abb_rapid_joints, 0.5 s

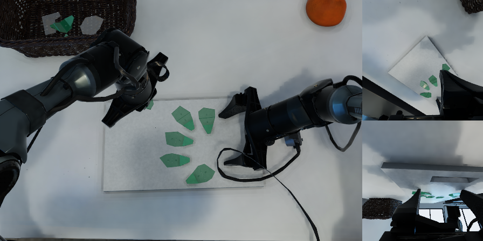R joints 20 114 -45 76 41 37, 251 -66 26, -6 65 -75, -100 -9 0, 95. L joints -36 107 -71 3 55 -90, 300 107 90, 6 -1 -100, 80 -60 5, 1. Camera 4 -4 851, 32 4 -95, 3 -100 -3
T_ROB_R: MoveAbsJ [19.7,113.8,-44.7,75.8,40.8,37.3], vmax, fine, tool0;
T_ROB_R: g_MoveTo 95.1;
T_ROB_L: MoveAbsJ [-35.7,106.9,-70.5,3.1,55.2,-89.7], vmax, fine, tool0;
T_ROB_L: g_MoveTo 1.4;

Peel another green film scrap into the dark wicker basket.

T_ROB_R: MoveAbsJ [19.9,116.2,-43.5,74.5,36.8,38.8], vmax, fine, tool0;
T_ROB_R: g_MoveTo 94.6;
T_ROB_L: MoveAbsJ [-20.9,101.0,-81.5,7.8,56.3,-60.0], vmax, fine, tool0;
T_ROB_L: g_MoveTo 0.0;
